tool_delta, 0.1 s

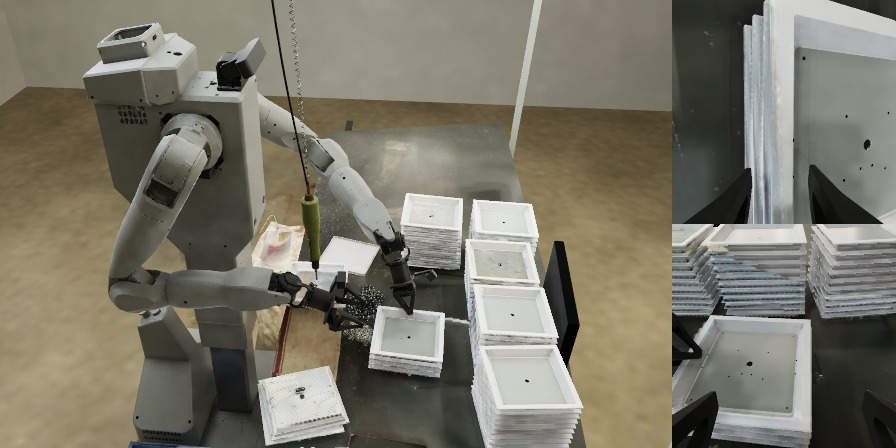R 65 1140 1238, 94 34 -8, -9 1 -100, 89. L 222 1262 1387, 25 84 -48, -17 -45 -88, 35. Camera 1349, 0 56 83, 100 0 0

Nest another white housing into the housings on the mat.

R502500500 L500501501500500500492
